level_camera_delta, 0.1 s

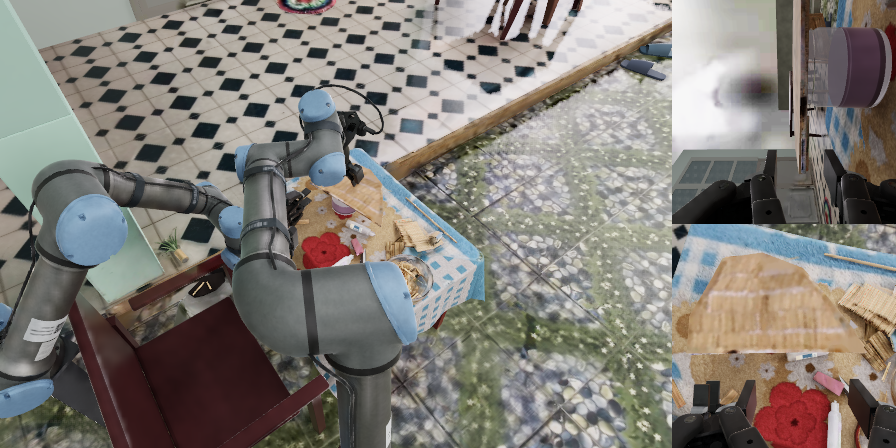R 23 835 829, 21 94 27, 77 0 -63, 70. L -91 992 899, 64 0 77, 0 100 0, 37. Camera 1087, 0 78 62, 100 0 0

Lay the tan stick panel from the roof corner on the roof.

R500500500500500500501 L476492471500500500499
